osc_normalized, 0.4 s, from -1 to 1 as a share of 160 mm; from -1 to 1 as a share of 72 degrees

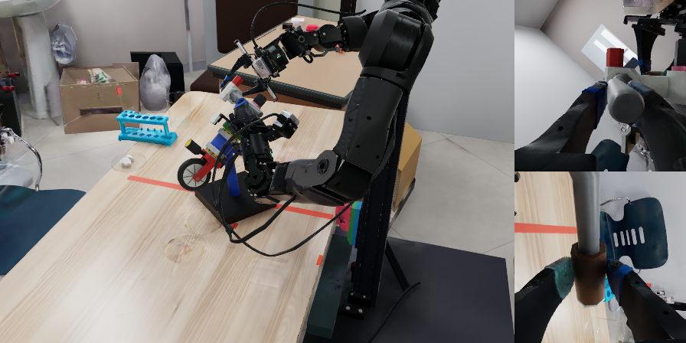R 379 -70 242, 66 58 -47, 63 -9 77, 25. L 298 45 275, 48 -77 43, -29 -60 -75, 15. Camera -55 1004 776, 27 -79 -55, -95 -32 0

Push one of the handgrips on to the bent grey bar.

[-0.027, 0.052, 0.031, 0.000, -0.001, -0.004, 1.00, 0.000, 0.000, 0.000, 0.000, 0.000, 0.000, 1.00]
